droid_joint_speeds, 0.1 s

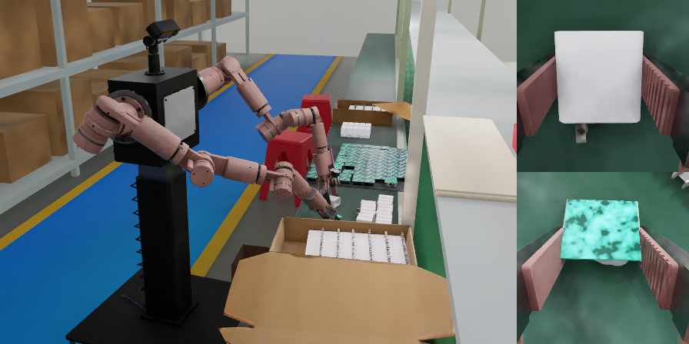R joints -35 105 91 -22 36 42 -56, 561 85 18, 34 61 -71, 88 -48 0, 46. L joints -129 -88 128 -84 -22 94 -39, 532 231 19, 26 -9 -96, -29 -96 1, 48. Camera 933 -1681 839, -32 88 -34, 94 34 0

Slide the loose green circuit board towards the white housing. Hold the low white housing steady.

[0.00, 0.00, 0.00, 0.02, 0.00, 0.00, -0.01, 0.56, 0.00, 0.00, 0.00, 0.00, 0.00, 0.00, 0.00, 0.54]
